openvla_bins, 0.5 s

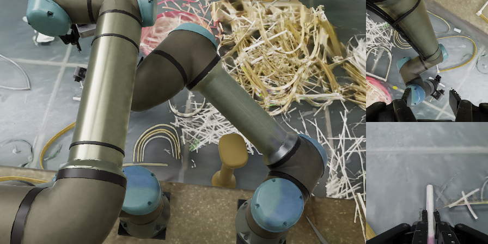R -387 -95 1406, -48 38 79, 14 -86 49, 11. L -241 -207 908, -6 38 92, -92 33 -20, 59. Camera 1191, 0 -50 -87

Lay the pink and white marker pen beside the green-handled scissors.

128 114 103 128 128 128 0 128 128 128 128 128 128 174
